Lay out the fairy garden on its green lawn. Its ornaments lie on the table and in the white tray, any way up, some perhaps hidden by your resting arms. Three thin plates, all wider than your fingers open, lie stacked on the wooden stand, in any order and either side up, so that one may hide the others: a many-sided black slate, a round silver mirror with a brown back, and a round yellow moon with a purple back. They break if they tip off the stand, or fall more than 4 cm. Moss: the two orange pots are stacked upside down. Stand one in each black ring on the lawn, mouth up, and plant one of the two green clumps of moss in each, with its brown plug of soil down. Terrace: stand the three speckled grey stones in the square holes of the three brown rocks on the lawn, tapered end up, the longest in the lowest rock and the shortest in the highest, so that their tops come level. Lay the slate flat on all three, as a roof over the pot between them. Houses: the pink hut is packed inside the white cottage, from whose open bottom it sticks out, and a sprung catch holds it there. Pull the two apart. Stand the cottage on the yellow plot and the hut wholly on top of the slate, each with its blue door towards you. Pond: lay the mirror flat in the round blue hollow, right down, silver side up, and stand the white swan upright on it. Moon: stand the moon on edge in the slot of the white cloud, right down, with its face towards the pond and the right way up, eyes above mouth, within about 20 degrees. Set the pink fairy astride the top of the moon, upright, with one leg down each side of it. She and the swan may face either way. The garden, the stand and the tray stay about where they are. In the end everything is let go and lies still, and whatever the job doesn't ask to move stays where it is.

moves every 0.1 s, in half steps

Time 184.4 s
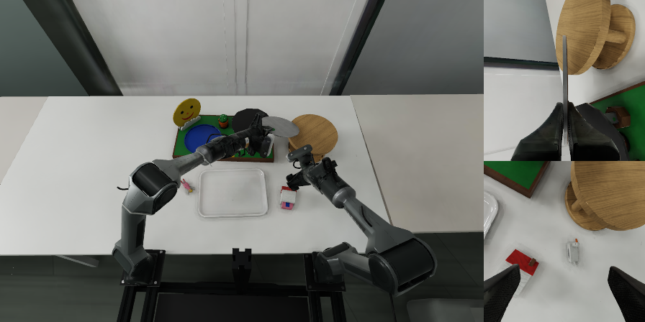C559 R556694354510586550589470533100 L525686393569539561483590460005

R493518487492512503500 L445466509488474501496
R493520487490514503474 L439462511490470499496
R491522485490516505474 L431462512488464499496
R488526481488520505486 L417464513488456501496
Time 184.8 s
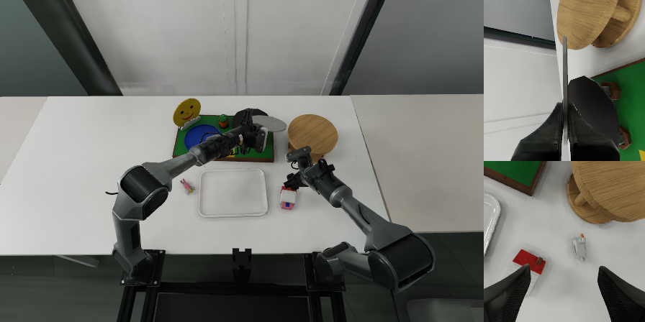C559 R554697353511588546593475526075 L513683395553547571491586450005

R484526481489520507500 L413466514488452501496
R486528479487522507500 L413472512492452499496
R486526479487520509500 L417478511494450497496
R486526479487520509500 L419486511498450498496
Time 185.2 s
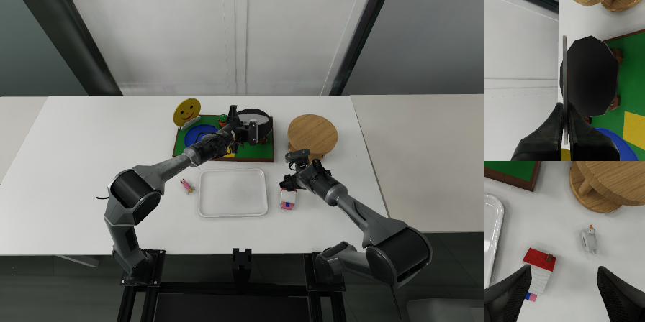C559 R551700350510591541597482516074 L498681397531553579506582443005

R484526479489520509500 L419492511502450500496
R484526479489522507500 L417500511504450502496
R486526477487522507500 L417506511506450503496
R486526477487520507500 L419514511510450505496
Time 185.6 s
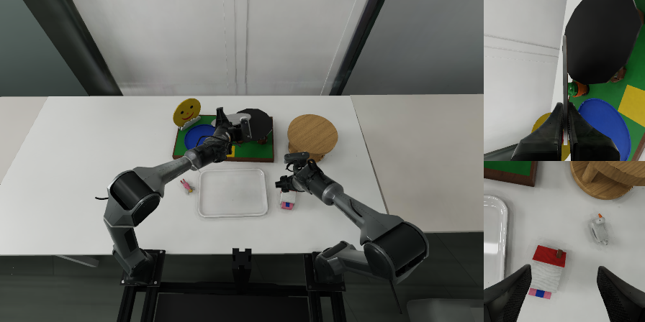C559 R548702348508593537599488507074 L487683398510554584518582445005

R486526477487520507500 L421526513511452507496
R490520483490514503500 L443522511509466507496
R492520483490514503500 L445532511509470511496
R492522483490514503500 L443538511511468513496
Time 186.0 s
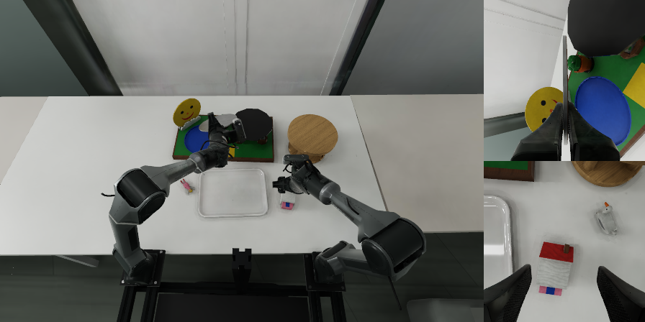C559 R546705346507594533600494497074 L476690399487551585527584454005

R492520483490512503500 L449536510511470513496
R492520483490512503500 L449540510511472515496
R493520485490512503500 L455538510513476515496
R493518485490510503500 L459534510513480515496
